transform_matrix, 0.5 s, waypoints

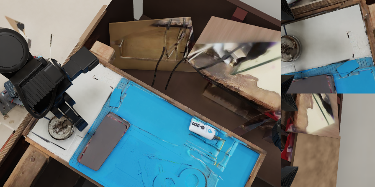R 472 -219 107, 80 13 -59, 16 -99 0, 108. L 208 317 50, 0 -1 -100, -22 -97 1, 108. Camera 141 54 878, 24 14 -96, 51 -86 0
right matrix: 0.584 0.162 0.795 0.472 0.095 -0.987 0.132 -0.219 0.806 -0.002 -0.592 0.107; gripper: 0.108
left matrix: 0.975 -0.222 -0.004 0.208 -0.222 -0.975 -0.011 0.317 -0.001 0.011 -1.000 0.050; gripper: 0.108

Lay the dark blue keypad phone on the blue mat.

left matrix: 0.915 -0.403 -0.004 0.228 -0.403 -0.915 -0.001 0.462 -0.003 0.003 -1.000 0.046
